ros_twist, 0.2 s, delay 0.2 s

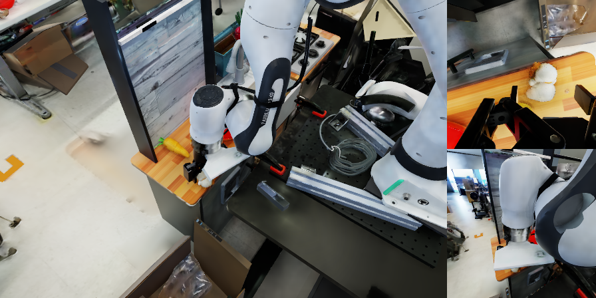R 465 239 45, 6 3 -100, 23 97 4, 79. Camera 102 612 877, 37 -47 -80, -78 -62 1

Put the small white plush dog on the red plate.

twist: {linear: {x: 0.002, y: 0.001, z: -0.028}, angular: {x: 0.00, y: 0.00, z: 0.00}}
gripper: {position: 0.080}
